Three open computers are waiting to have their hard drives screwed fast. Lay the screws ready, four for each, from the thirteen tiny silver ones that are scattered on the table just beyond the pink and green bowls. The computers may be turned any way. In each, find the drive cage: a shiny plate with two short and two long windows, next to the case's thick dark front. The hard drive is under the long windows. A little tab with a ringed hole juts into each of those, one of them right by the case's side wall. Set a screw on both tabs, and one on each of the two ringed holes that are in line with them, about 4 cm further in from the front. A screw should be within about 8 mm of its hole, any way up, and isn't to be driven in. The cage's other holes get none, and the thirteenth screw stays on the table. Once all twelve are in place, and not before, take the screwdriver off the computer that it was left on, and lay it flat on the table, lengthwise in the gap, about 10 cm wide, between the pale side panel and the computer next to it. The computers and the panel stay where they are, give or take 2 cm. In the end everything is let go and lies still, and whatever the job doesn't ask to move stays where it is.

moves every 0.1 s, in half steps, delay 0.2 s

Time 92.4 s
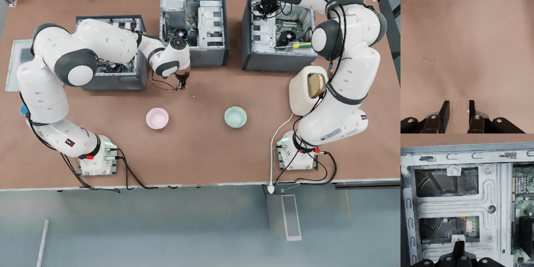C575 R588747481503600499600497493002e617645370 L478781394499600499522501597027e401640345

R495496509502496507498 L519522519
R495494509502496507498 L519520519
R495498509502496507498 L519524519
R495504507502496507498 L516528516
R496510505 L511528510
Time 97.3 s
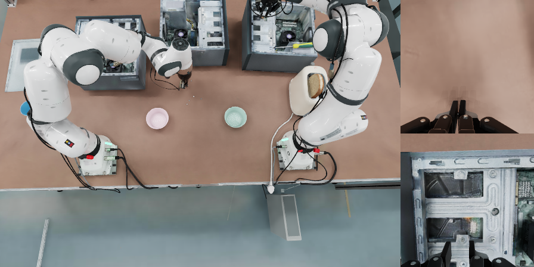C575 R585741481500600501600501496026e617643368 L480782399500600502522498598006e402642347

R454498442 L459424513494496498495
R463506449 L463440508494496500495
R456506449 L458436511494496500495
R454504448501502498500 L457430513492496497495
R462502457 L466440507492498497495
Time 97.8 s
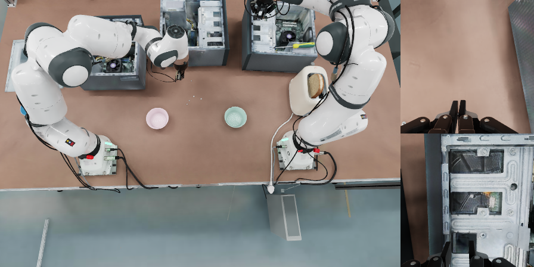C575 R577739472500600500600500497026e616638362 L475769405499600503520497598006e397636343

R459502454 L462434512494498498495
R456500451 L459430515494496498495
R463500460 L465442509494498498495
R459500454 L461436514493498495495
R456500451503502499500 L460432518493496495495
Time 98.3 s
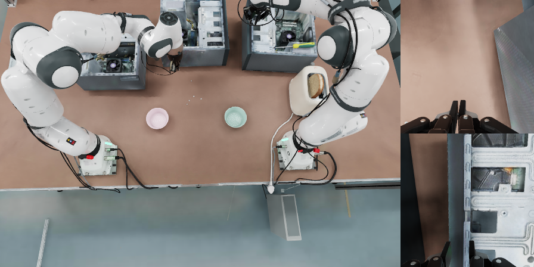C575 R568739462500600499600500498026e614635358 L469758410498600503518497598006e392632339

R465500460 L466442514493498495495
R461500455 L463438521494496498495
R456500451 L461434527494496498495
R462500462 L469446521494498498495
R456500455503502499500 L467456527495498496495
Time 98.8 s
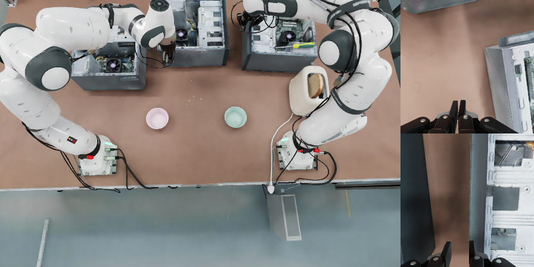C575 R560740453500600499600500499026e613632353 L461748415498600503515498599006e387629336

R452500449 L465466528493498495495
R444500442 L459476532493496495495
R437500436503500499500 L456482536493496495495
R436498434 L455486537493496495495
R437498436 L457488538493496495495
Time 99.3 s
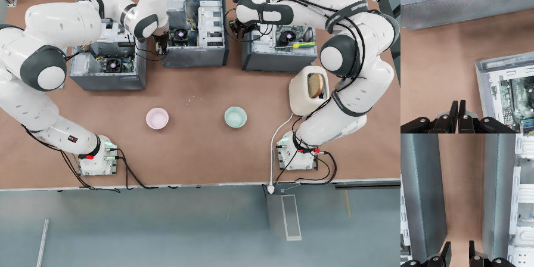C575 R550741442500600499600500499026e611630349 L454742422498600503513498599006e385628335

R439498437 L457490538493496495495
R439498439 L458490541494496494495
R439500439 L460492541494496494495
R438502440504500499500 L460494541494496494495
R439514443 L462496544493496495495
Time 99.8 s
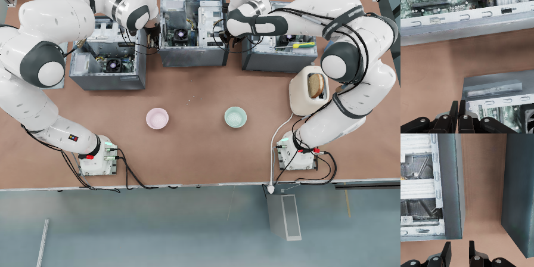C575 R537742428500600498600500500026e609629344 L444741430498600503509497600006e382628336

R443522444 L463498544493496495495
R446534448 L465500547493496495495
R447542452 L466504550494496494495
R447548456 L465506551494496494495
R444554460503500497500 L467508552494496494495
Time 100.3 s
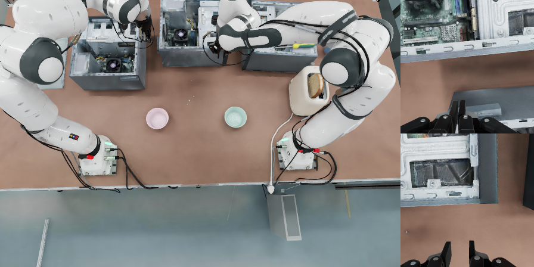C575 R525746415499600498600501501026e606629342 L434739437498600503506497600006e380628338

R441560463 L467508552491496495495
R438564464506498496500 L467506552491496495495
R436566465506500496500 L468506555492496493495
R434566464 L468506555494496494495
R435564463505500498500 L467508554494496494495
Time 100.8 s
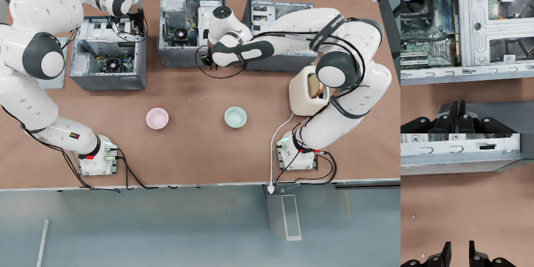C575 R516755403499600498600501502026e602630342 L424738446497600503502497600006e379630341

R434562464 L467508554494498494495
R434562464 L467508554494498494495
R432562464505498498500 L466508556494496494495
R430564465 L466510556494496494495
R425564466 L466512556494496492495
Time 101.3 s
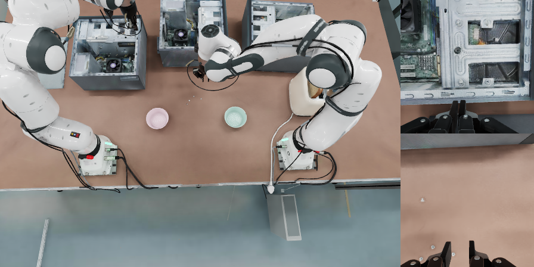C575 R507765392500600498600500502026e595634344 L415738454497600503499497600006e378632346

R426564470 L475528548494498492495
R429562478 L482540540494498492495
R440554490 L491542531494500494495
R453554503 L502544524494500492495
R463552515 L510540520496502492495
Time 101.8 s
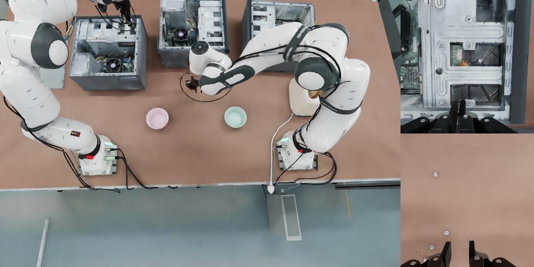C575 R497774381500600498600500503026e588639345 L408741460497600502496498600006e377634350

R470550519 L512536519496502492495
R473548522 L511532517498502493495
R473542522507500498500 L511528517498502493495
R474538521507498498500 L509526516498502493495
R476532521507500498500 L510524514498502493495
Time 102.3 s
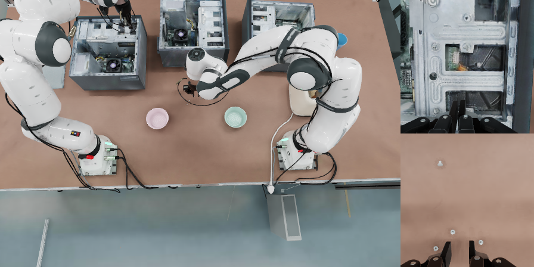C575 R495781379500600497600500503026e584642347 L408745461497600501496499600006e377636353

R478526522507500498500 L508520513498502493495
R479520524507500498500 L508516513498502493495
R479518524507500498500 L508514513498502493495
R479516524507500498500 L508512513498500493495
R481520523507500498500 L510516514498500493495
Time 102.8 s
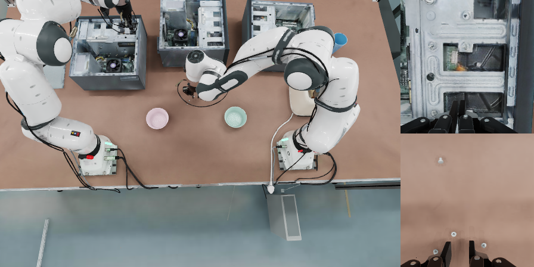C575 R495782379500600497600500504026e583644348 L408747461497600501496499600006e377637354

R483524519 L513518513498500493495
R485524512 L511518510
R489522509 L512516508
R490514509 L510510508
R493508508 L511504506
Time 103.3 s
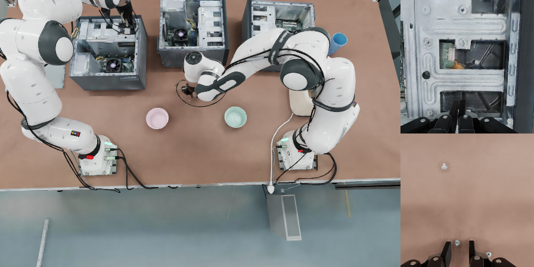C575 R493786381501600499600499504026e581646349 L409749462499600500496500600006e378638355

R493502508 L509502505
R493502508 L509502505
R493502508 L509502503
R495502509 L509502503
R495502507 L508502503
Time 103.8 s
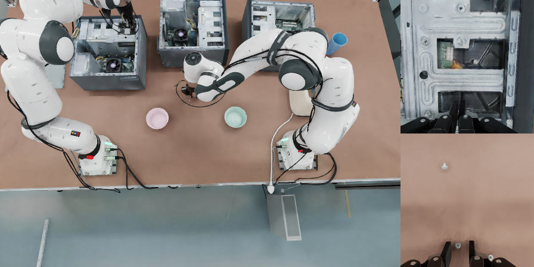C575 R493786381501600499600499504026e580647349 L409750463499600500496500600006e378639355

R497502503 L506502502
L504502501
hold
hold
hold
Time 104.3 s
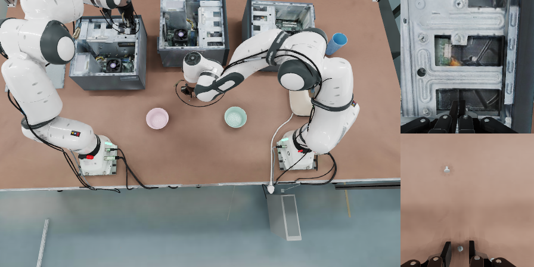C575 R492787382501600500600499504026e580647349 L410750463500600500496500600006e378639356

hold
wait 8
R500500500500500500474 L499498497500500500521
R500498500500500500474 L499498497500500500521
R500498500500500500476 L501498498500500500521
R500498500500500500491 L501498498500500500509
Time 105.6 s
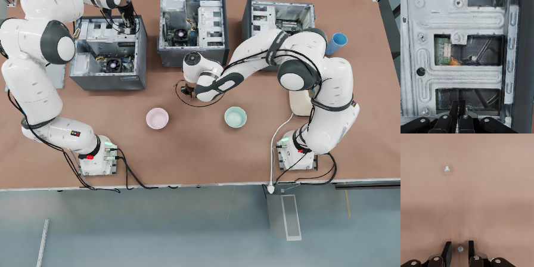C575 R492787382501600500600499504009e580647349 L410750463500600500496500600017e378639356

R500498500500500500495
R500498500500500500495
R502472505500500500495 L499492497
R502446511 L498484499
R509426530 L498478499
R518414546 L499472497
R523410555 L499470497
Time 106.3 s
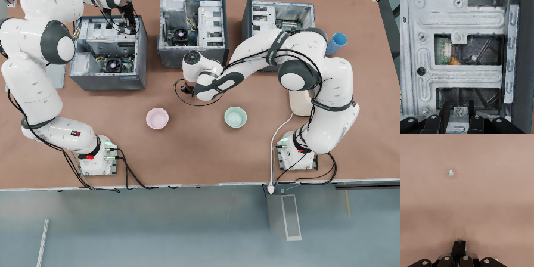C575 R491783384500600502600500503006e581646349 L410749464500600500496500600027e378639356

R522432539 L499474496
R519438536 L498470493
R516440533494498500495 L498466493
R516432539493498502495 L498460493
R512444525493498502495 L498466493
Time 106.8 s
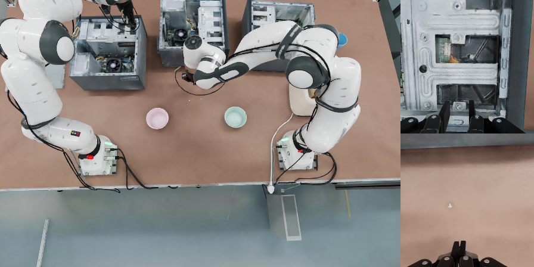C575 R494771396501600505600499503006e586642349 L410746464500600500496500600027e378639355

R513440530491498501495 L498464493
R514438532491498501495 L498462493
R515430543491496501495 L498460493
R511442529491496501495 L500466494
R512440532490498503495 L500464494
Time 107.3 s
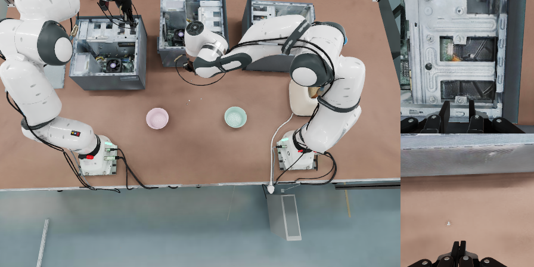C575 R495762405501600506600498502006e588641349 L410741464500600500496500600027e377637354

R512440534490498503495 L500464494
R513432543492496504495 L498460495
R511444529493496502495 L498466495
R512446534493496502495 L498476495
R512446540491498501495 L498486495
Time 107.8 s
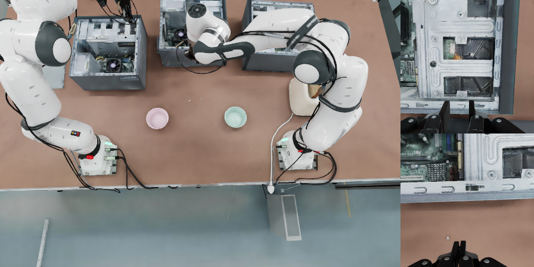C575 R498750417501600507600499502006e591640351 L410734464500600500496500600027e377636353

R512448540490496503495 L498492493
R511458553492496504495 L498494495
R508470562492496504495 L498494495
R508484568492496504495 L498496495
R505494576490496503495 L498498495
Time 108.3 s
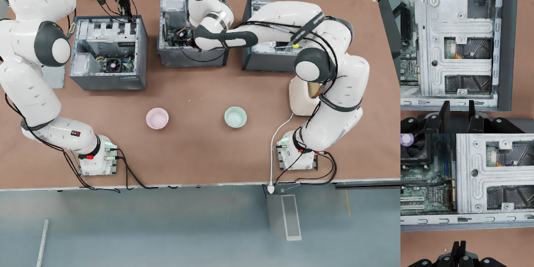C575 R501741428502600509600498502006e592641353 L410733464501600500496500600027e377636352

R502502581490496505495 L498500495
R500504585490496505495 L498502495
R498502584492496506495 L498502495
R498500584492496506495
R496502579492496504495
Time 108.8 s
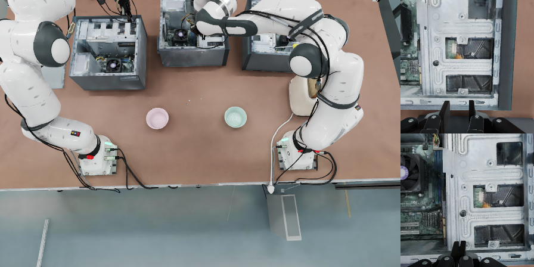C575 R506739445502600510600497502006e591646359 L410732463500600500496500600027e377636351

R496504573492496504495
R490508558492494506495
R489522538492494506495 L501500504
R488532523492494506495 L501502504
R488536511492494504495 L502502505
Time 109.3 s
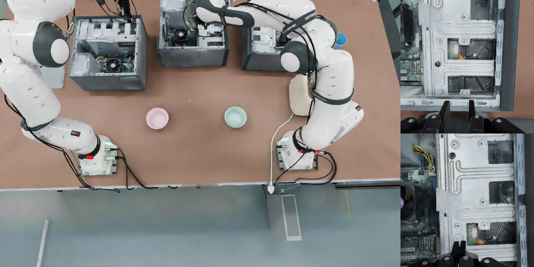C575 R508739459502599510600497501006e589654365 L410732463500600499496501600027e377635351

R488532504494494504495 L503502503
R488526504494494504495 L503502503
R488522504496494505495
R487514506495494507495
R488510504495494507495
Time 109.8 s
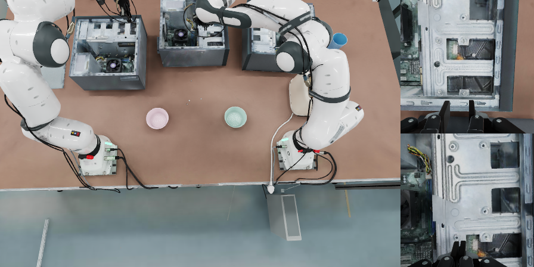C575 R508745460503600509600497501006e588657368 L410732463501600500496500600027e377635351

R489506502496494505495
R489504502496494505495
R487504502495494507495
R487510500496494505495
R489514501496496505495
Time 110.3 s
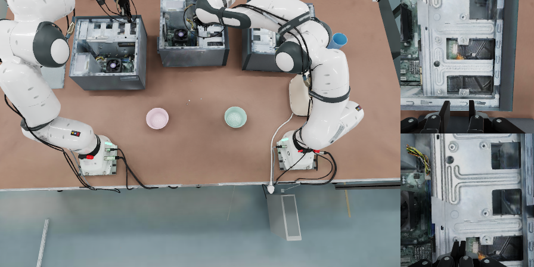C575 R508745461503600509600497502006e588658368 L410732463501600500496500600027e377635351

R490516499496498505495
R492516497496498505495
R492510497496498505495
R492506497496500505495
R493502495496500505495
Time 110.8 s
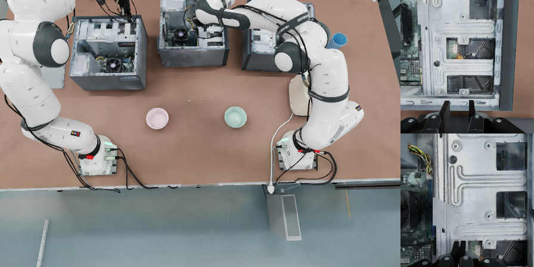C575 R507748461502600509600498503006e587659369 L410732463500600500496500600027e377635351

R493502495496500505495
R493500495496500505495
R495502496
R497500497
hold
hold
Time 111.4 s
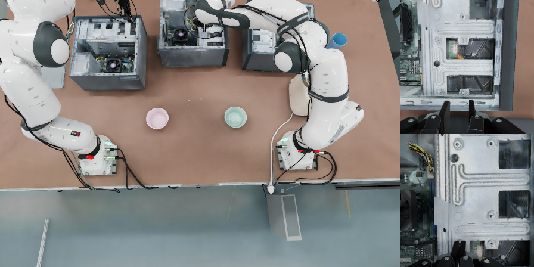C575 R506748461500600507600499503006e587660369 L410732463500600500496500600027e377635351

hold
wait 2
R497506501
R497512501
R497512503
R497510503
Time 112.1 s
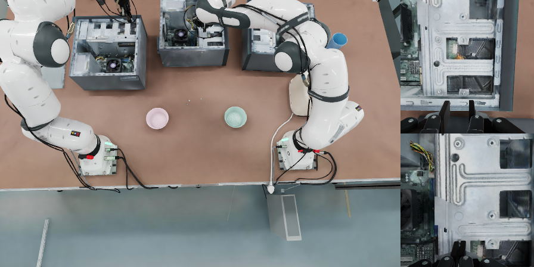C575 R506748461500600507600500503006e587660369 L410733463500600500496500600027e377635351

R497506501
hold
hold
hold
R499498502500500500521
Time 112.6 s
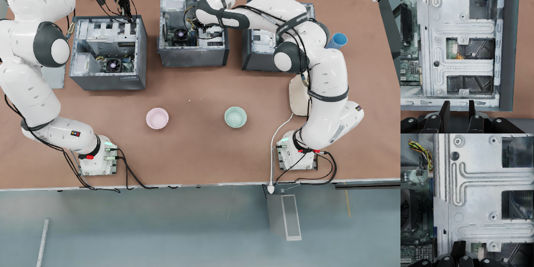C575 R506750461500600507600500503006e587660369 L410733463500600500496500600027e377635351

R499500502500500500521
R500500500501500498521
R500500500501500498510
hold
hold
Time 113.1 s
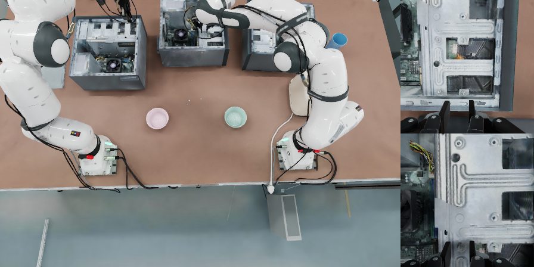C575 R506749461500600507600500503026e587660369 L410733463500600500496500600027e377635351

hold
hold
hold
R504500499
R504500499
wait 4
R502472501
R500444500
R496430486500484500500
R493428472499470497500
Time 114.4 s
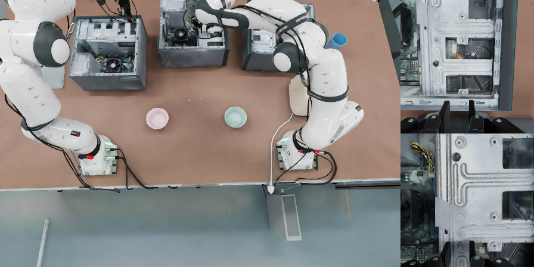C575 R506748461500600507600499503026e587660369 L410733463501600500496500600027e377635351

R490450454499458497500
R489470445497452497500
R491488442497448497500
R496500439498448495500
R500502439498446495500
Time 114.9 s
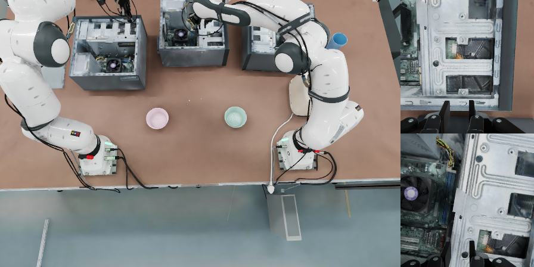C575 R502739457499600506596499526026e587658367 L410733463501600500496500600027e377635351

R503500437499446496500
R502498439499446496500
R502496439501446498500
R501496441501446498500
R501496441501446498500
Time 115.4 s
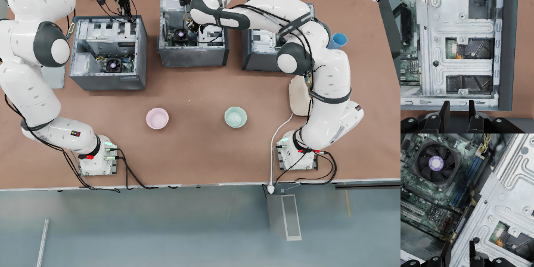C575 R499740448501600504582497557026e587655365 L410733463501600500496500600027e377635351

R501496441501446498500
R501498441500446500500
R501498441500446500500
R501498443502446501500
R501498443502446501500
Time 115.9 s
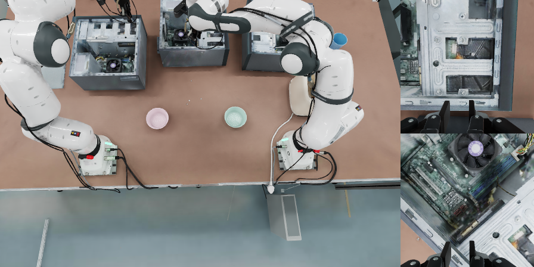C575 R496741439501600502559498581026e588652363 L410733463500600500496500600027e377635351

R501498441502446501500
R503498442502446501500
R503498442503446499500
R503498442503444499500
R501498441502444501500
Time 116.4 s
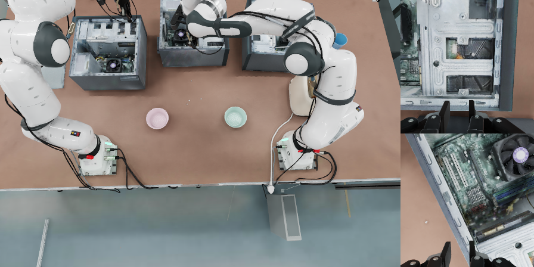C575 R493741431500600501533499594026e589650361 L410733463500600500496500600027e377635351

R501500441502444501500
R503502444502446501500
R503516444502446501500
R503528444502446501500
R503544444502446501500
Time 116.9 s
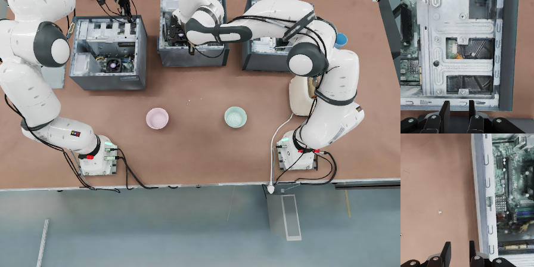C575 R490743421501600500496500600026e589648360 L410733463500600500496500600027e377635351

R501554443502446501500
R499562442501444503500
R497566442501444503500
R494576449499452504500
R494584456499458504500
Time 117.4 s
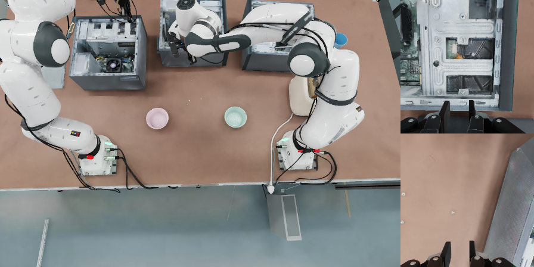C575 R489752412502600500464500593026e588649360 L410733463500600500496500600027e377635351

R498592470499472504500
R499596478501482504500
R499596485501488504500
R500588487501492504500
R501568490501494504500
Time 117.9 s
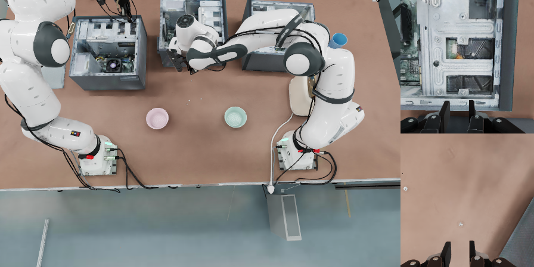C575 R488769408502600500449501586026e587653363 L410733463500600500496500600027e377635351

R501556492
R499544491
R499536489
R499532489
R498526489
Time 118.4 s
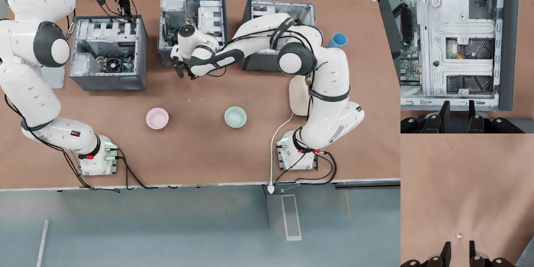C575 R489780408501600499448502585026e585658366 L410733463500600500496500600027e377635351

R499524491
R499518491
R499512491
R497506490
R496504492
